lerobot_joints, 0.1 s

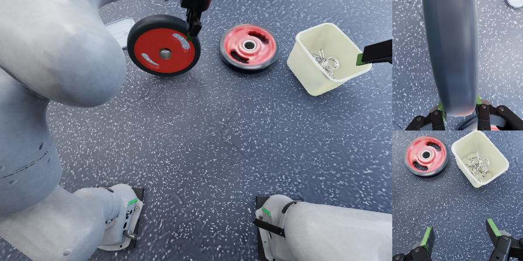R joints -4 -64 -8 -160 -4 127 -6, 350 -371 414, 51 -1 -86, -1 -100 1, 87. L joints -23 36 -4 -75 18 98 -131, 634 71 221, -7 32 -94, 98 20 0, 46. Camera 70 -12 717, 33 5 -94, 7 -100 -3
{"right_j1.pos": -3.8, "right_j2.pos": -63.9, "right_j3.pos": -8.2, "right_j4.pos": -160.1, "right_j5.pos": -3.8, "right_j6.pos": 127.0, "right_j7.pos": -6.3, "right_grip.pos": 100, "left_j1.pos": -23.0, "left_j2.pos": 36.0, "left_j3.pos": -4.4, "left_j4.pos": -75.0, "left_j5.pos": 17.9, "left_j6.pos": 98.0, "left_j7.pos": -131.4, "left_grip.pos": 52}

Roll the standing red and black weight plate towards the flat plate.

{"right_j1.pos": -3.8, "right_j2.pos": -63.9, "right_j3.pos": -8.2, "right_j4.pos": -160.1, "right_j5.pos": -3.8, "right_j6.pos": 127.0, "right_j7.pos": -6.3, "right_grip.pos": 100, "left_j1.pos": -23.3, "left_j2.pos": 36.2, "left_j3.pos": -4.2, "left_j4.pos": -74.0, "left_j5.pos": 18.1, "left_j6.pos": 96.3, "left_j7.pos": -131.8, "left_grip.pos": 85}
